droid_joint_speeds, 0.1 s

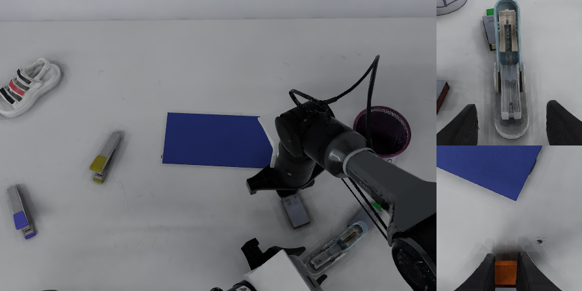R joints 29 118 -79 1 55 7, 336 -108 16, 0 0 -100, 34 -94 0, 12. L joints -71 112 -45 -21 -35 8, 199 -125 44, 48 -72 -49, -83 -55 0, 43. Camera 1 8 868, 44 0 -90, -1 -100 0

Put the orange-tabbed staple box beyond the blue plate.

[0.01, -0.14, -0.09, -0.01, 0.25, 0.19, 0.91, 0.53, -0.18, 0.41, 1.05, -0.18, -0.53, 0.33]
